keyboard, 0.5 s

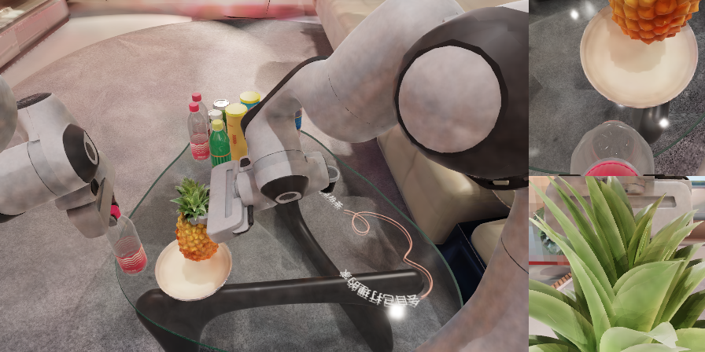R -146 535 500, -94 34 -6, -6 0 100, 48. L -331 548 497, 16 99 4, 24 0 -97, 30. Camera 760, 0 66 75, 100 0 0

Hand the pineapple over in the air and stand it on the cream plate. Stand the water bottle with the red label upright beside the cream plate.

R> a2 s1 x11 L> x10
